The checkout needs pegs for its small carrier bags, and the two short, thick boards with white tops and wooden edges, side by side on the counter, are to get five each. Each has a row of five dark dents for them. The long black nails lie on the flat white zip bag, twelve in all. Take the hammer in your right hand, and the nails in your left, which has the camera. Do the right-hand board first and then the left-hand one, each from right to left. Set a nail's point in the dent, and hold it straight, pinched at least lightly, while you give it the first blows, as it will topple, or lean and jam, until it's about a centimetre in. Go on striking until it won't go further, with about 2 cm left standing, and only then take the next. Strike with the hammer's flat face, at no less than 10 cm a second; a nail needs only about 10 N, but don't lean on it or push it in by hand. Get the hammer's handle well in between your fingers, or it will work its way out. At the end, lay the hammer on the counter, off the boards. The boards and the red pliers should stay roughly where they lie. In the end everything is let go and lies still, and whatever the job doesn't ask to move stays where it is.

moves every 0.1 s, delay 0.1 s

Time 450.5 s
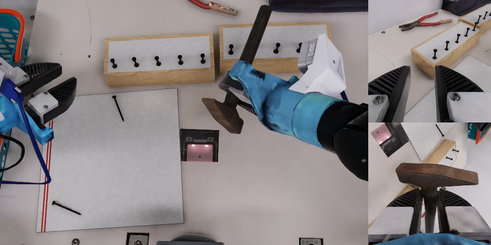C568 R507642317449566555435428527020 L438652332562539568574500433029

R552530470490500474490
R550531471491500473490
R546531472491499472490
R543531472492498471490
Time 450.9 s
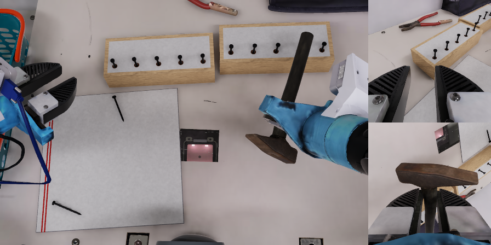C568 R523649308468581549418450529020 L438652332562539568574500433029

R540531474492498470490
R539532476493497470490
R535533479493497469490
R533534480492496467490
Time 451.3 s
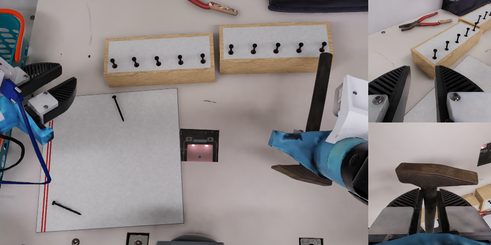C568 R535657300494590544404482522020 L438652332562539568574500433029

R531536482491497468490
R531537483490498468490
R527533486490502474490
R524528488491504479490
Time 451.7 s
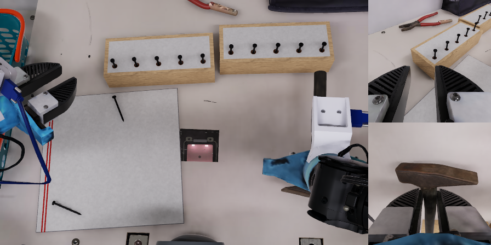C568 R540667296515591538401512512020 L438652332562539568574500433029

R521521491494506486490
R519516493496506490490
R517513494497506492490
R516514493497506493490
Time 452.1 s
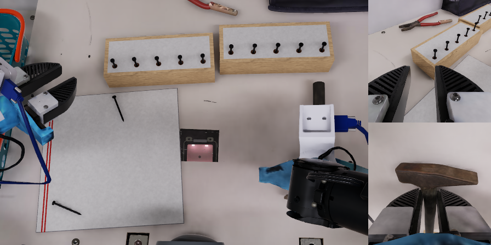C568 R541672295523591535403521510020 L438652332562539568574500433029

R517512492497506493490
R518509491497506493490
R519507491497506493490
R519506492497506493490
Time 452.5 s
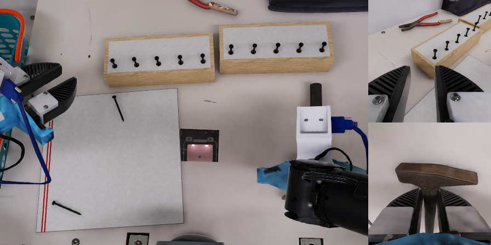C568 R541674295523591535403521509020 L438652332562539568574500433029

R518506492498506493490
R518506492498506493490
R517505493498506493490
R513503495498504494490
R508501496499502496490
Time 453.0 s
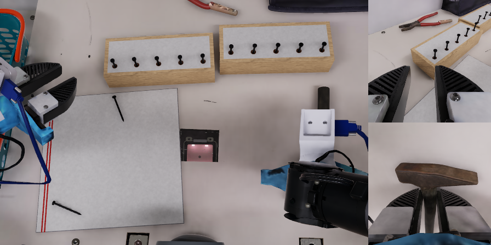C568 R544675294528590533404525513020 L438652332562539568574500433029

R505501497
R503501498
R502501498
R501501499
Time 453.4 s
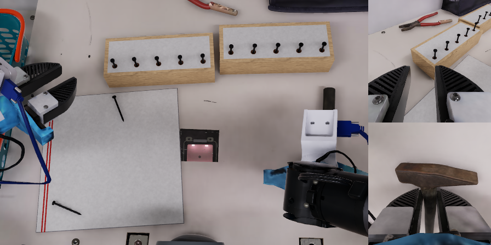C568 R545675294530590532405527514020 L438652332562539568574500433029

R501501499
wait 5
R501500499499500500525
R501499499499500500525
R499498499500500501520
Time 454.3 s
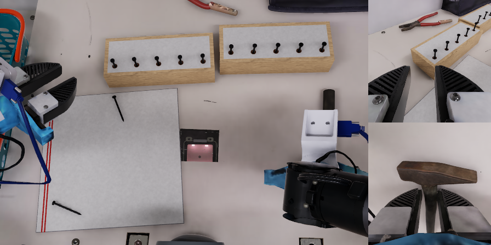C568 R546674293532589532405529515032 L438652332562539568574500433029

R492499499500499505505
R487490497501498509500
R484481494503497512500
R484465493505496516500
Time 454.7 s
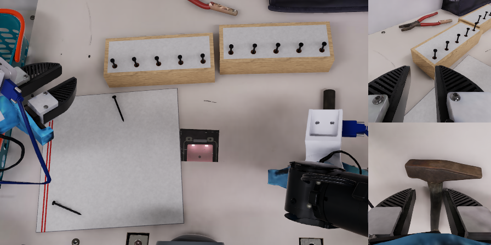C568 R547672293531589532405528516044 L438652332562539568574500433029

R486453492506496518500
R489450494505496518506
R489452497505496516506
R490468499503497512500
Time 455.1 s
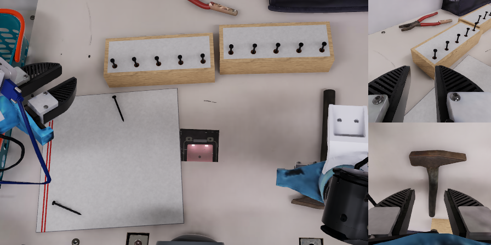C568 R544659290516591538402512514048 L438652332562539568574500433029

R491483500502498508500
R491492501501498505500
R492494502501498505500
R492494502502498505500
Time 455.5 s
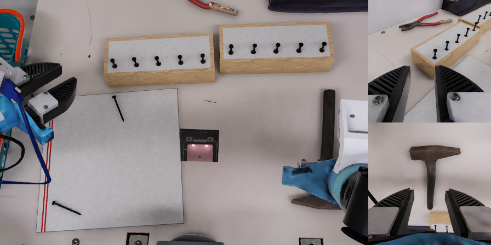C568 R544654290512591540401507513050 L438652332562539568574500433029

R491494502502498505500
R492495502501499504500
R493496502501499503500
R496498501
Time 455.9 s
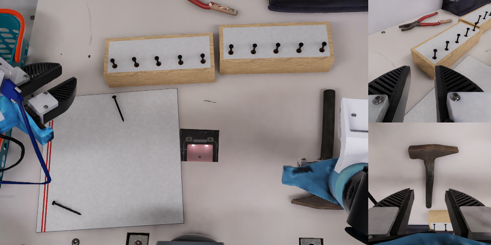C568 R543653290510591540401505513050 L438652332562539568574500433029

R497499501
R498500500
hold
hold
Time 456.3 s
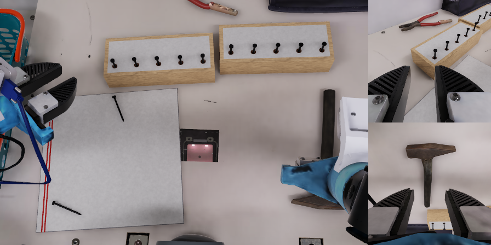C568 R542653290509591541401504512050 L438652332562539568574500433029

hold
hold
hold
hold
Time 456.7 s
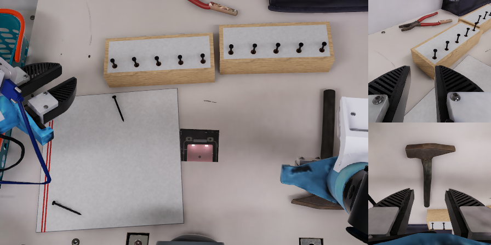C568 R542653290509591541401504512050 L438652332562539568574500433029

hold
hold
hold
hold
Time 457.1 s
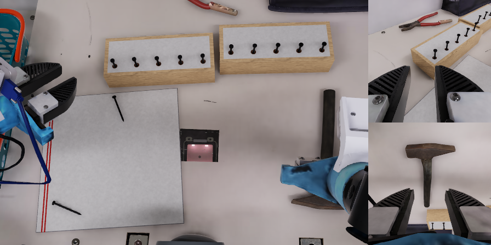C568 R542653290508591541401504512050 L438652332562539568574500433029

hold
hold
hold
hold
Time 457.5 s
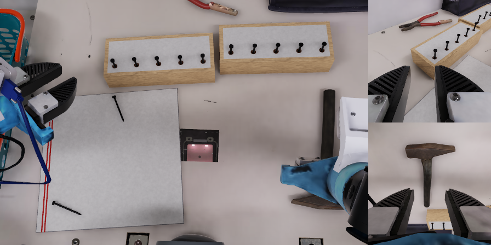C568 R542653290508591541401504512050 L438652332562539568574500433029

done
